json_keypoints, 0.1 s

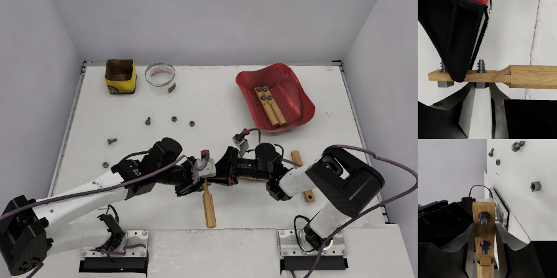R 177 17 133, 20 96 -21, 0 -22 -98, 26. L 148 41 140, 10 -78 -61, -99 -14 1, 20. Camera -164 18 978, 49 0 -87, -1 -100 0
{"right": {"points": [152.1, -97.6, 158.8, 176.5, 22.1, 155.8, 176.5, 12.0, 110.7]}, "left": {"points": [135.1, 134.5, 213.9, 127.5, 37.8, 140.3, 167.6, 43.4, 140.0]}}

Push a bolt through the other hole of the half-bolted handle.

{"right": {"points": [154.1, -97.2, 159.4, 178.2, 19.7, 144.0, 178.3, 15.4, 124.4]}, "left": {"points": [136.6, 132.7, 215.8, 121.3, 34.7, 142.8, 176.4, 42.3, 142.2]}}
